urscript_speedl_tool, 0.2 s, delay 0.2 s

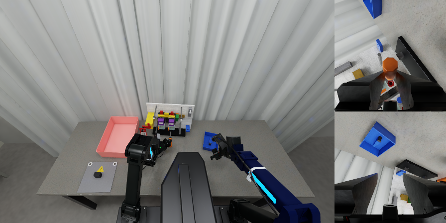R 295 753 417, -9 78 62, -91 19 -37, 44. L 8 864 542, 60 35 72, -52 85 2, 19. Camera 996, -1 72 70, 100 1 0

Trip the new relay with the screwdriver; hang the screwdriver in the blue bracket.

speedl(in_tool([0.000, 0.000, 0.000, 0.00, 0.00, 0.00]), a=5) # right
rq_move(117) # right
speedl(in_tool([0.006, 0.001, 0.000, 0.02, 0.04, 0.00]), a=5) # left
rq_move(255) # left
